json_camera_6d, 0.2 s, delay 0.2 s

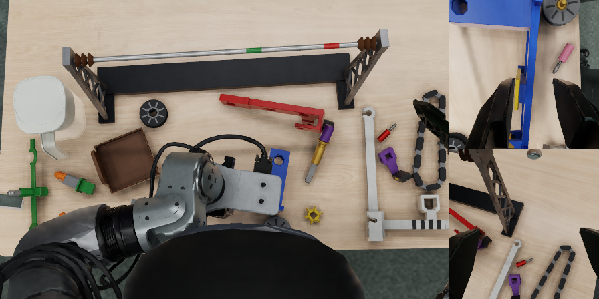R 284 -70 636, -35 -58 73, 92 -37 15, 82. L 6 69 725, 28 23 93, -14 97 -20, 32. Camera 821, 0 -18 -98
{"right": {"position": [0.284, -0.070, 0.636], "rotation": [-0.183, -0.726, -0.663, 0.918, -0.368, 0.150], "gripper": 0.082}, "left": {"position": [0.006, 0.069, 0.725], "rotation": [0.949, 0.079, -0.304, -0.145, 0.969, -0.199], "gripper": 0.032}}

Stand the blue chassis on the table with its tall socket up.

{"right": {"position": [0.284, -0.070, 0.636], "rotation": [-0.183, -0.726, -0.663, 0.918, -0.368, 0.150], "gripper": 0.082}, "left": {"position": [0.016, 0.069, 0.729], "rotation": [0.951, 0.116, -0.287, -0.175, 0.966, -0.189], "gripper": 0.032}}
